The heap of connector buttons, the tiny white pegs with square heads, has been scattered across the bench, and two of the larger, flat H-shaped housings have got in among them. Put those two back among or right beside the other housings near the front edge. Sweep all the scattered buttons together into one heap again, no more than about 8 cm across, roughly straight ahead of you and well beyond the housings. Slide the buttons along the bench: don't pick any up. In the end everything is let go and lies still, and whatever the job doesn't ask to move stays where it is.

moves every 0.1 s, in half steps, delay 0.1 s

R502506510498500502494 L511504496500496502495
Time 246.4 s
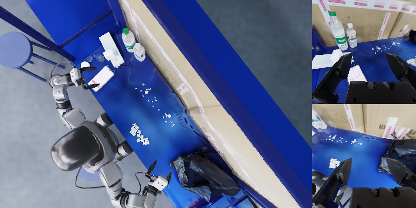C587 R512706186541556572585506447080e457702147 L430711298593525525527495404080e386717245

R503510521496498501494 L519508493497492504495
R504514529494496501500 L528512490497490508500
R503516531493496503500 L528512490497490508500e496498483
R502514527493496503500 L526512490497492508500e494496485
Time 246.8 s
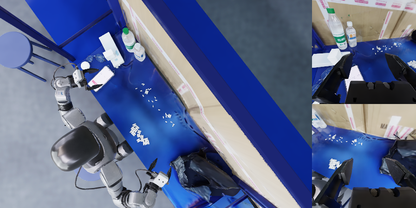C587 R512708189539558571585506448075e459703148 L433713297592528529532494405076e387718243

R502514527493498503493 L526510486495494505494
R502516527493498503493e516494498 L528510486497492504494
R504518529493496503500e518492499 L528512486495490505500
R499518532495494503500 L530512486497490508500
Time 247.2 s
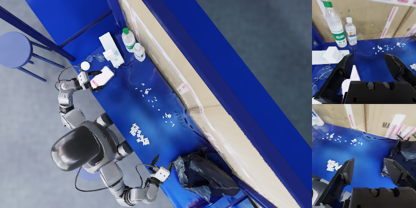C587 R514710194538561569585505448069e463703149 L437715296589532533537493408071e386718241

R500516528495496503500 L526512490497492508500
R500514528495496503494 L529512482495494505494
R500516528493496503494 L535508483497494504494
R502518529493496503500e523496506 L542504478498496500500
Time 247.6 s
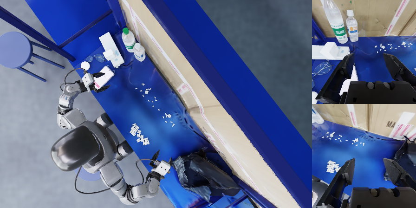C587 R514713199536563569586505450063e468703150 L440719295582540540546494411065e380712241

R502520529493496503500e524494504 L543500480498494498500
R500516528495496503500 L535502481498494500500
R501514531496496501493 L535502481498494500494
R502518529493496503493 L533502483498492500494
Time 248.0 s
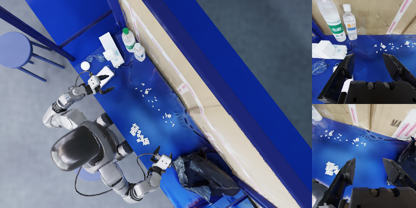C587 R515716204534566567587505451062e471703152 L444721293579543543550495413064e372702244

R502520529493496503500 L533504481496492499500
R502520529493496505500 L533504481494490499500
R502518527495496503500 L529504482496490499500
R500516528495496503493 L527506482496490501494
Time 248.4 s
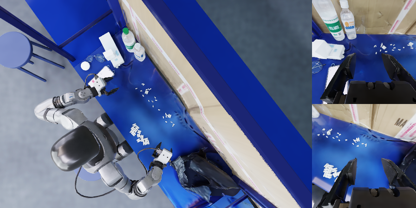C587 R516719208532569565588504452057e476704155 L450723292576546546554496416060e370695255

R501516531496496501493 L527508484494488501494
R501516533495494503500 L529506482494490501500
R501518531493496503500 L527510482494490501500
R502518529493496503500 L525512482493490503500
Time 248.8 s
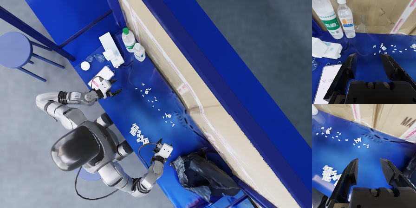C587 R516722213530571564588504454050e479704157 L454726290572549550559496419054e374693266

R500518528495496503493 L525512482493490503494
R502516529496496501493 L521516479495492507494
R503516531496496501500 L521518479495492507500
R503516531496496501500e520492513 L523518481495492507500
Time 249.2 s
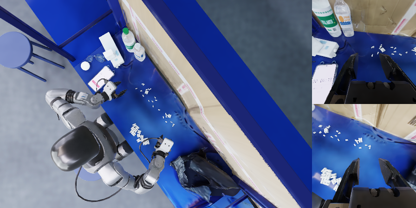C587 R517725218528574562589504455044e483705161 L459727288567551554564495424049e381700270

R502516529495496503500e521488509 L521520483495492509500
R501514533496494501494 L518522487497492510494
R503514535498494502494 L518522487497492510494
R505514533 L520520489497490510500
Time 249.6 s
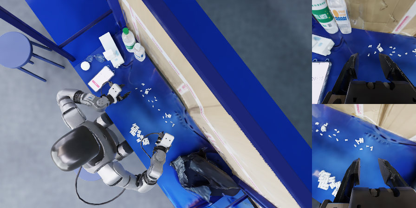C587 R517729223525576559590504457040e486704164 L463730285563555555568495427045e389708272

R507516531496498499500 L524518489497490510500
R509514532496498499500e522486515 L522518489497492508500
R510514530496496499500e524480512 L522518489499492508500
R503514531498496502500 L522516491499492508500
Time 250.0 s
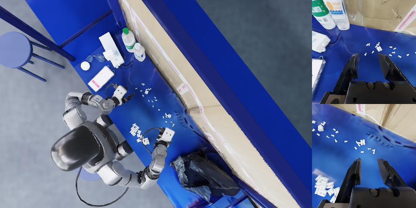C587 R519733227525579557590502457038e489704168 L467734283557559557573496431044e398715270

R502512539500496502500 L526514492499490506500
R507510535498496500500 L526514492499490506500
R509512532496498497500e521486521 L526514492501490506500
R509506522e517482511 L516506498503494505500
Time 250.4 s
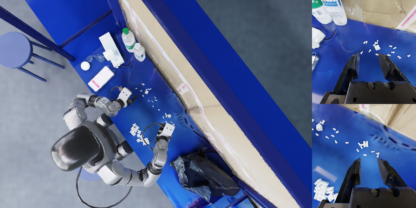C587 R519736233521581555591504459038e491702171 L472737280551563558577497436044e406719268

R505506523498498500500 L516506498501494504500
R501504531500496502500 L521506497502494502500
R507504533 L525506498502492502500
R508506529500496498500 L522504503504492503500e535518455
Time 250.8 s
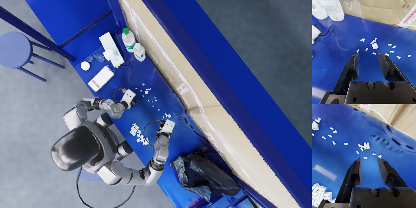C587 R519739236520582553592504460038e494701174 L474740278547566559579499438044e411722263

R510504526498496498500 L522502501502492502500
R510500526 L518504503504492503500
R509500524 L516502500504494503500
R507494517 L516500498e525506469
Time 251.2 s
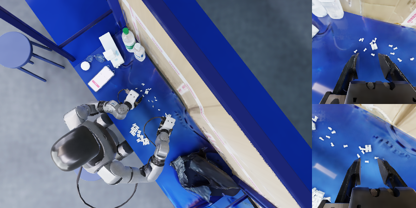C587 R519742239518584551592504461038e495701177 L477742278542568561582501442044e416725257

R506488515e510486503 L517498496502496500500
R506484513e510484502 L516498500
R504484515 L514500500502496502500
R502486514 L517496496e523502469
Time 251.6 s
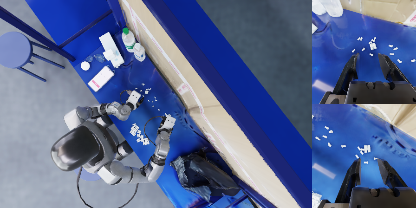C587 R520743239519584550592502461038e496700177 L479744278539569562583503445044e419726252

R504484513 L517496495e522502463
R505486509 L512496498502498498500
R503490507e504494503 L508496503e509500493
R501492506 L510496498502500500500
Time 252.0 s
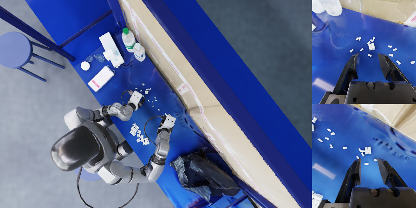C587 R520742240519583552592502462038e496700178 L480744277537569562585503447044e421726248

L515496494
L517494495500498498500
L519494493
Re502498500 L517490495e512498504
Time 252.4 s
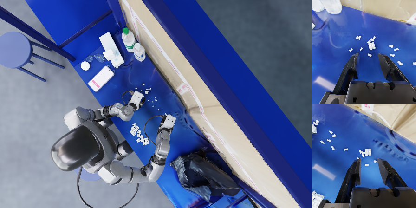C587 R520741241519583553592503462038e496699178 L481746277535570562585504448044e422726248

L515492494
L518492491502500498500
L520494487
L520492489
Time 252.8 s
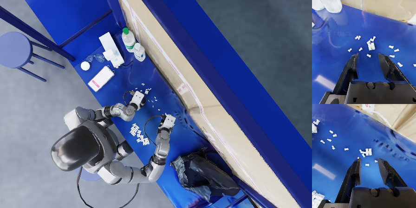C587 R520741241519583553593503462038e496699178 L481746277533571563586505450044e423725248

L515490494
L513488494
L513486494
L513486494
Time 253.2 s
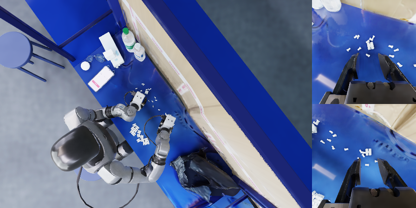C587 R520741241519583553593503462038e496699178 L482747277532571563587505450044e424725247

L513486494
L511490496
L507492497
L504496499
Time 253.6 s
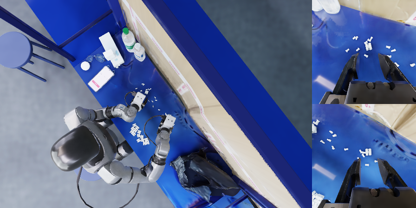C587 R520741241519583553592503462038e496699178 L483746276533570563586505449044e425725247

hold
hold
hold
hold
R502506510500498500463
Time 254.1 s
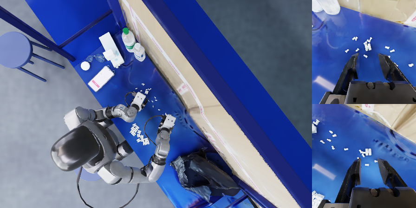C587 R520741241519583553592503462038e496699178 L483745276534570563586504449044e425725247

R505512519500496500463
R507512519498496500478
R509514520
R509514522498496500500
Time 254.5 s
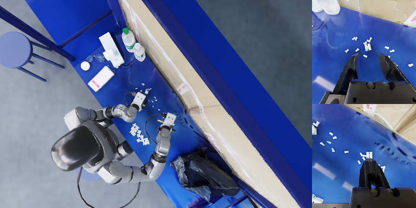C587 R521742244518583553593503464000e497699180 L484745276534570563586504449044e425725247

R505514517
R505520507
R501528504
R502530502
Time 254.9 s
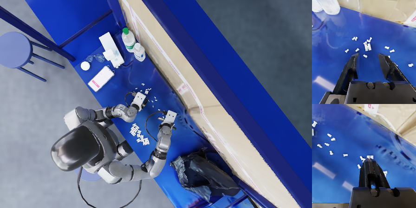C587 R522745247517583553594503465000e497699183 L484745276534570563586504449044e425725247

R500532498
R500522498
R498512500
R502510488
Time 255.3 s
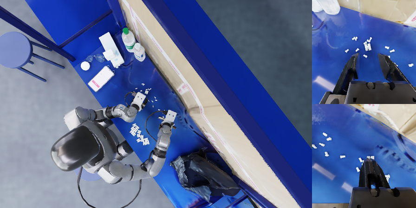C587 R522748247518582554594503465000e497700184 L484745276534570563586504449044e425725247

R505510479
R510510473
R512510472
R507510479
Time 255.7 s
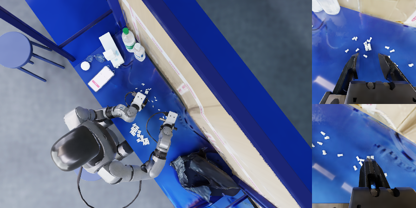C587 R524748245517582554594503465000e497699182 L484746276534570563586504449044e425725247

R502510486
R500498490
R500486490
R497476491
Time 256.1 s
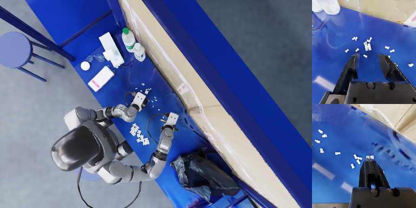C587 R525748244517583553594503465000e497699181 L484746276534570563586504449044e425725247

R498476502
R495478495502500500537
R491482482502500500537
R487480476502500500527
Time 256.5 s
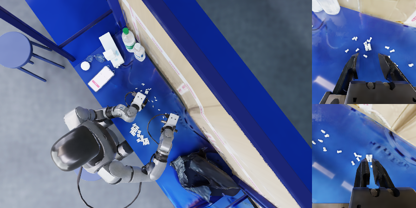C587 R525744242518583552594502465021e498697180 L484746276534570563586504449044e425725247

R486480476500498500507
R490486486
R493494495
R496500499
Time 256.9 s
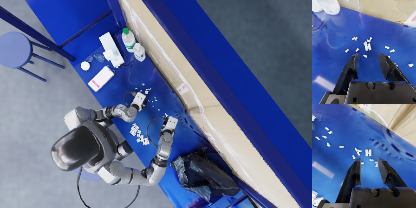C587 R523741239518583553594502466037e497696176 L484746276534570563586504449044e425725247

hold
hold
hold
R501508506500500502489 L505504509495500503485
R506514515500498502489 L509510520491500505485
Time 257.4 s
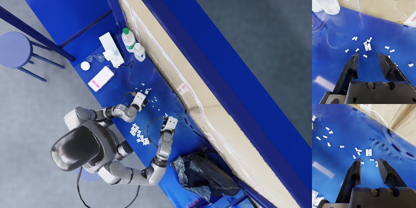C587 R523741239517583553594502466035e497696176 L484745276534570563586504449040e426725248

R510520516500498500494 L511514524489500506492
R514520516500496498500 L511520524487502506500
R513520518 L510518526487502506500e521492507
R515518521499496496500 L509518524489502506500e522492503
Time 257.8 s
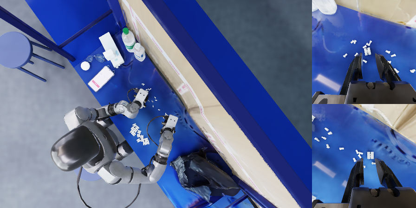C587 R523745241515583554594504467027e498697178 L486747280533574559586504448029e429724250

R512512512 L504514517493500505500
R510514503 L498516514
R504518501 L499520506
R504520503 L499520504
